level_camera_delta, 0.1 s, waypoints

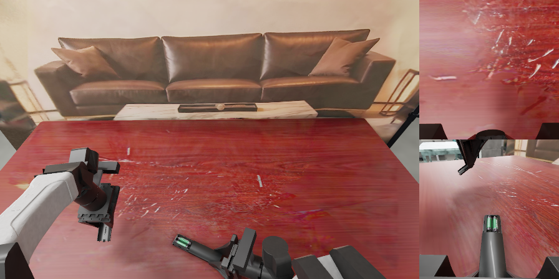R 17 695 240, -88 25 41, 42 0 91, 33. L -298 622 303, -2 97 25, 100 2 -1, 32. Camera 703, 0 69 73, 100 0 0

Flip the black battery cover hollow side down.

R502513492493501497487 L504476519524513500490
